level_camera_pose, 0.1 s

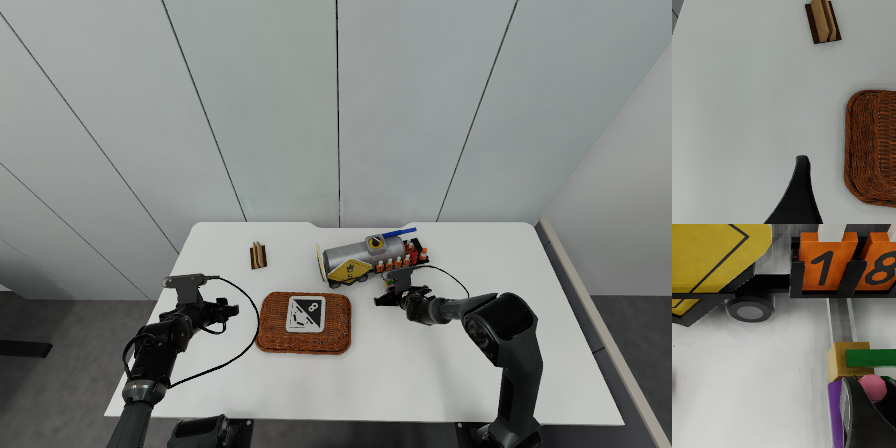R 165 888 459, -17 72 67, 97 0 25, 12. L -316 699 320, -7 79 61, 99 0 11, 60. Camera 955, -1 77 63, 100 2 0
R541722365483572567597500525012 L421675330493579561599500511060

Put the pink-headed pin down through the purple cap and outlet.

R541722365483572567597500525025 L422675331495579561599497512060
